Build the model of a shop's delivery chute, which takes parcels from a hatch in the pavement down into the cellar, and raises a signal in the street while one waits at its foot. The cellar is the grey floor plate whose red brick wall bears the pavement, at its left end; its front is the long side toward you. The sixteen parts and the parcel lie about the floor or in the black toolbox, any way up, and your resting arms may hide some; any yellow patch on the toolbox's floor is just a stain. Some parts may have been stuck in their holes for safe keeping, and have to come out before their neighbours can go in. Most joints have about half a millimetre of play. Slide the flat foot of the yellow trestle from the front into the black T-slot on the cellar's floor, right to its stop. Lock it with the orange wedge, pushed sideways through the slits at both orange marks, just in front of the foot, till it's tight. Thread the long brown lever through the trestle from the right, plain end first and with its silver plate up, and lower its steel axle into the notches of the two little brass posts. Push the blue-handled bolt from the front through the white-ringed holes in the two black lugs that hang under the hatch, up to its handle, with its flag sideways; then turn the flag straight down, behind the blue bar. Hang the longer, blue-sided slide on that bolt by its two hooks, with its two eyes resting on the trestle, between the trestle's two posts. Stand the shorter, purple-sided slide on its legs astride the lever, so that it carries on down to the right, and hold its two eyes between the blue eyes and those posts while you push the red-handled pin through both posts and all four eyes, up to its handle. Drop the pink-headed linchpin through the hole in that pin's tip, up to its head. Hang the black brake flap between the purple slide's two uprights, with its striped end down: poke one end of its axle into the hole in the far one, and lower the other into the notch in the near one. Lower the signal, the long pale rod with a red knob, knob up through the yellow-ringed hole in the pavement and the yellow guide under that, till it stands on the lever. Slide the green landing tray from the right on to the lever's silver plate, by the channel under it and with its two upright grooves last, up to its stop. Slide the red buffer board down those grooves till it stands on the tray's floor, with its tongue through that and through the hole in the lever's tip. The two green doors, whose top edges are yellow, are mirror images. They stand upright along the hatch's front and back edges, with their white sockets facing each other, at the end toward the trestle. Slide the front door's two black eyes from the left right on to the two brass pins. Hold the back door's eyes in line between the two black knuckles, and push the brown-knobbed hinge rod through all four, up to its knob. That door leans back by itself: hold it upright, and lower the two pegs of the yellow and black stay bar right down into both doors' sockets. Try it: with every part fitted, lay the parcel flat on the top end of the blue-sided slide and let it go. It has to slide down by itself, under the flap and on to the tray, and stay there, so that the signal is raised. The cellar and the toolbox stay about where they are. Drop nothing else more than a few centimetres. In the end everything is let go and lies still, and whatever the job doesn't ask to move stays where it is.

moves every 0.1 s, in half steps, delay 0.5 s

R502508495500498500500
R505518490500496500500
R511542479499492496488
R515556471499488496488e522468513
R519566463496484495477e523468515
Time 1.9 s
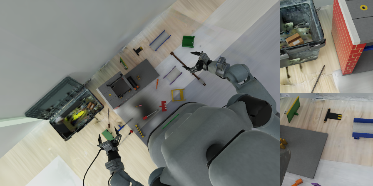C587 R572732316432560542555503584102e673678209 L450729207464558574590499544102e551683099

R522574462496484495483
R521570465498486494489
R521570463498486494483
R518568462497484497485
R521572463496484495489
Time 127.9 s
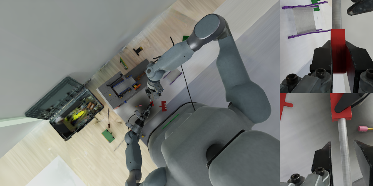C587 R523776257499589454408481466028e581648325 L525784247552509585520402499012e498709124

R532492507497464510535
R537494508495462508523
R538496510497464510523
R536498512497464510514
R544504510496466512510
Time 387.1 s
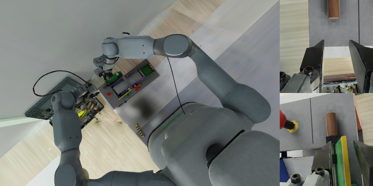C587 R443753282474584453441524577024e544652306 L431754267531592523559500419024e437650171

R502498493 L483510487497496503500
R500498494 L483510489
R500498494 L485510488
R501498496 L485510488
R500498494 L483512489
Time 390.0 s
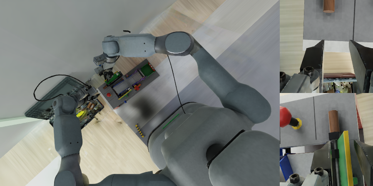C587 R445748285474584452441525577025e546649308 L432755261528592528568501427024e438649162

L534510437504476494500
L538510440504478494500
L537508438507474495500
L534514437503476497500
L539514437502478495500
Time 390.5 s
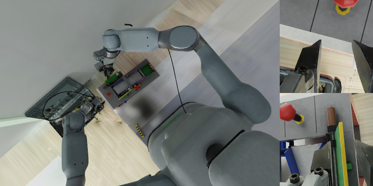C587 R447743287474584453441525577025e549645311 L441755248525588541583503444031e443649140

L540510434504474494500
L536514434502476495500
L541518438501476496500
L543522436501474496500
L538522441498480494500
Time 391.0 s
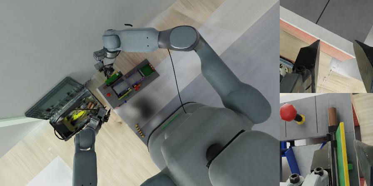C587 R447743287474584452441525577025e549645311 L449755236519584551593502462032e452645122

L540532447492480495500
L539538448489474498500
L539538450488482496500
L539542456483484495500
L534554458478480497500
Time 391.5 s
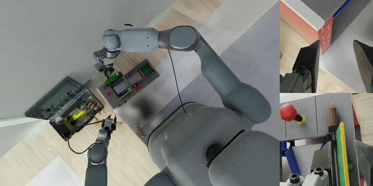C587 R447743287474584452441525577025e549645311 L458758223511581557599498484032e460639111

L542548464482484496500
L540550464480484497500
L538558459476482498500
L538550465480486497500
L537550461480486497500
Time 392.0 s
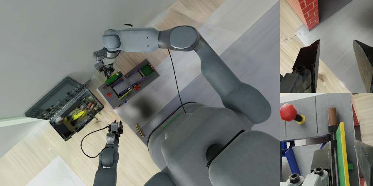C587 R447743287474584452441525577025e549645311 L466766214502587550600495504032e460639110

L538556459476482498500
L538552463480486497500e489548523
L536550464480486497500e495552521
L532556459476480498500
L533550467480486497500
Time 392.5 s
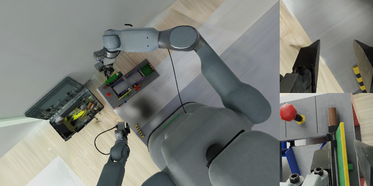C587 R447743287474584452441525577025e549645311 L475777208498593536598494521032e455647117

L527548469482486498500
L522546467481486500500
L525542468482488498500
L513530476487492500500
L506524481490494502500
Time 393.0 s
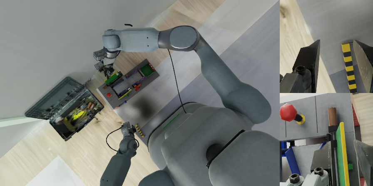C587 R447743287474584452441525577025e549645311 L485789201498598518593495537032e451658125

L510522481491494499500
L508522480492494501500
L504518482492496501500
L503516484492498501500
L499514485494498502500
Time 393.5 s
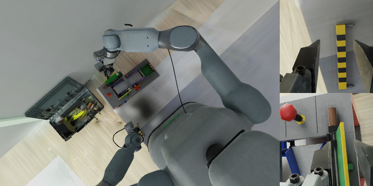C587 R447743287474584452441525577025e549645311 L491798196498600506588498548032e450668132

L501512485
L502512482494498500500
L503514484492498501500
L500512487
L496508489e506506494
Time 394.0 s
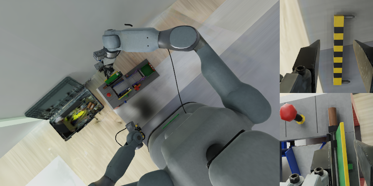C587 R447743287474584452441525577025e549645311 L493801195499600502586500551032e451671135

L494504489e505502490
L494504489
L494504489
L493504488
L494504489
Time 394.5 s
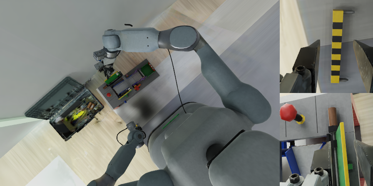C587 R447743287474584452441525577025e549645311 L494802193499600499585501553032e451673136

L494504489
L494504489
L494504489
L494504489
L497502491
L497502492
L498502494
L499500496
hold
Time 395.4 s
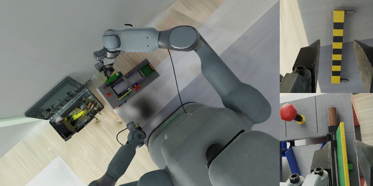C587 R447743287474584452441525577025e549645311 L494803193499600499585502553032e451674135

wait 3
L504510499
L504520501
L510542503501500497500
L510554505
L506540498502500499500
L502532499
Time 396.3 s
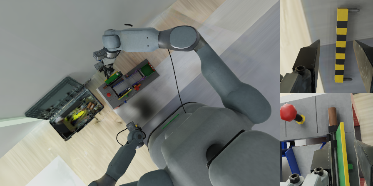C587 R447743287474584452441525577025e549645311 L493803192498600498585502552032e452675135

L502534499
L503534501
L502526499
L500520500e509514497
L500518500e509512495
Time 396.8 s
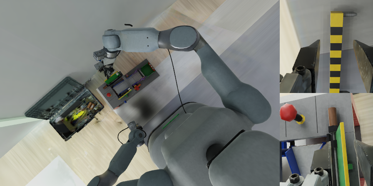C587 R447743287474584452441525577025e549645311 L495812193500600500585501552032e453679138

L500516500
L499514503
L499512504
L499510504
L499510504
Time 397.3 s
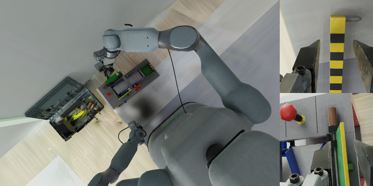C587 R447743287474584452441525577025e549645311 L496819192499600499585501552032e454683139

L499508504
L501504502
hold
hold
L501500502501498497468
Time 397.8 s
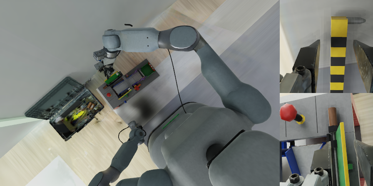C587 R447743287474584452441525577025e549645311 L496821193500600499585501552032e455684140

L501500502501498497468
L498502501500500500479
L498502501500500500487
L498500501500500500487
L498500501500500500487
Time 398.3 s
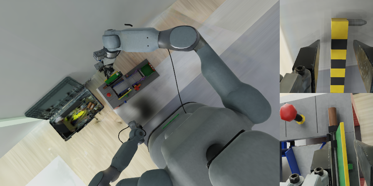C587 R447743287474584452441525577025e549645311 L496822193500600500585500552022e455685140

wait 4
R503500503501498502500 L498496501
R504498505502498506500 L498492501
R510498511507498514500 L499476503
R513494512511496519500 L499460504
R521490511513494525500 L499440509506500504490
R522488509515494531500 L498428513511500507490
R518492504507496519500 L506452511510500503490
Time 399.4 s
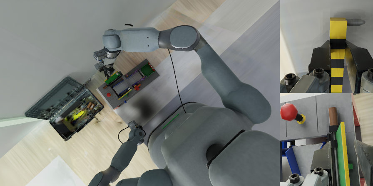C587 R447743288471584453439522577025e553644313 L496821192501600500585500552014e455683138

R518492498506494517500e551508522 L503452514513500506490
R515492507513494525500e562510524 L497438514517500511490
R520496510510496522500 L503440508515500507490e508470459
R522496501508494523506 L507440512518500508490e510470458
R520494508511494526506 L498432518524500513490
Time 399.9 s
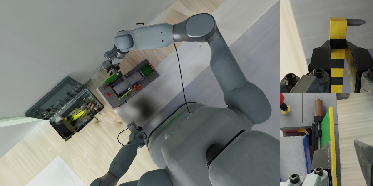C587 R452742293457581461435503576025e566643321 L495809193497600504585500553014e454677134

R523502511509496520500 L503442514520500510490
R521500505510496522500 L503442509520500510490
R522498509513494525500 L499434515524500515490
R526502508511496519500 L503444508519500512490
R524500508510496522500e553522504 L509446512519502510490
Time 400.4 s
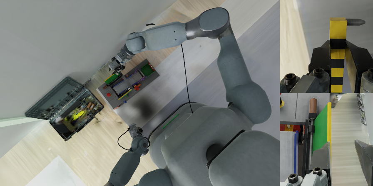C587 R455739297441574467434480573029e580644325 L492794198486597521585501552014e455669126

R525496510513494529500e561528504 L506436521524506513490
R522502509509498520500 L509452514518504508490
R531500497507494521500 L514458516516510509490
R543494495513490529500 L516448533522516513490
R540508500506496517500 L513466519513510508490
